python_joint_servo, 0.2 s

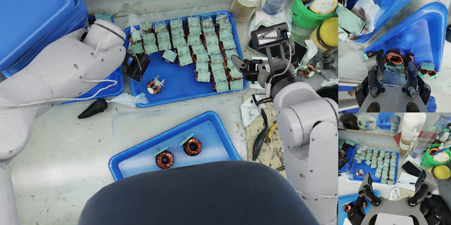R joints -88 -80 92 -127 -77 -4 63, 461 -234 221, 82 13 -56, 17 -99 1, 121. L joints -2 -82 39 -55 58 -44 -25, 541 154 56, 26 15 -95, -83 55 -14, 52. Camera 187 4 1034, 18 -2 -98, -11 -99 0
right.servo_j([-1.544, -1.391, 1.602, -2.211, -1.352, -0.065, 1.098])
right.gripper.move(0.121)
left.servo_j([-0.038, -1.437, 0.687, -0.962, 1.012, -0.766, -0.428])
left.gripper.move(0.052)

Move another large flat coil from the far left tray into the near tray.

left.servo_j([-0.173, -1.327, 0.647, -1.291, 0.899, -0.737, -0.618])
left.gripper.move(0.012)
